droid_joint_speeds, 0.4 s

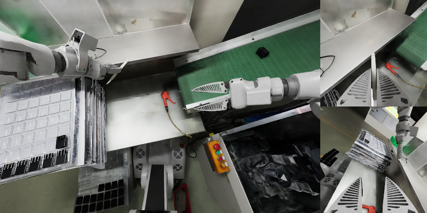R joints -40 -69 -51 -78 39 38 74, 508 -173 469, 10 87 -48, 82 20 53, 62. L joints 27 50 37 -98 -88 78 19, 666 166 461, 55 -31 -78, -50 -86 0, 12. Camera 308 -35 890, 37 2 -93, 0 -100 -2

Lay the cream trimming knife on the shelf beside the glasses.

[0.00, 0.00, 0.00, 0.00, 0.00, 0.00, 0.00, 0.47, -0.73, -0.49, 0.85, 1.26, 1.08, -0.49, -1.26, 0.96]
